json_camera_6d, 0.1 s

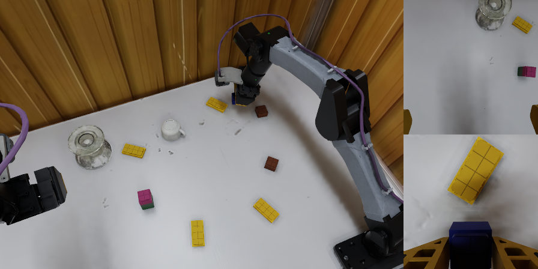R 113 -118 950, -29 48 82, -2 -86 50, 31. L -301 104 507, -18 10 98, 93 -31 20, 93. Camera 803, 0 -52 -85
{"right": {"position": [0.113, -0.118, 0.950], "rotation": [-0.955, -0.133, -0.263, -0.018, -0.864, 0.502], "gripper": 0.031}, "left": {"position": [-0.301, 0.104, 0.507], "rotation": [-0.324, -0.945, 0.035, 0.929, -0.311, 0.202], "gripper": 0.093}}

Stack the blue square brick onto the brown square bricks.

{"right": {"position": [0.167, -0.110, 0.912], "rotation": [-0.927, 0.028, -0.374, -0.222, -0.846, 0.486], "gripper": 0.000}, "left": {"position": [-0.301, 0.104, 0.507], "rotation": [-0.324, -0.945, 0.035, 0.929, -0.311, 0.202], "gripper": 0.093}}
